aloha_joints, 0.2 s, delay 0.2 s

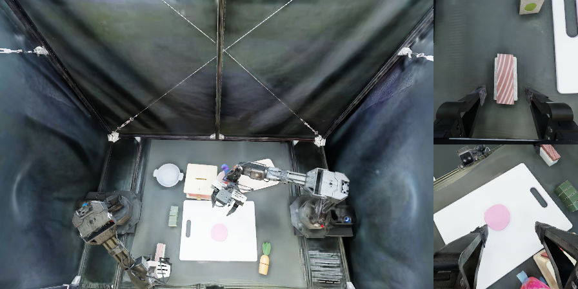R joints -18 9 8 48 69 -94, -12 -21 202, -61 35 -71, 50 86 -1, 61. L joints -53 16 27 13 64 31, -197 254 26, 37 2 -93, -4 -100 -4, 62. Camera -213 6 1221, 45 0 -89, 2 -100 1
[-0.921, 0.277, 0.473, 0.232, 1.117, 0.548, 0.98, -0.319, 0.150, 0.145, 0.841, 1.206, -1.638, 0.98]

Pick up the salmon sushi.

[-0.922, 0.280, 0.473, 0.233, 1.086, 0.533, 0.45, -0.319, 0.151, 0.145, 0.842, 1.206, -1.638, 0.99]
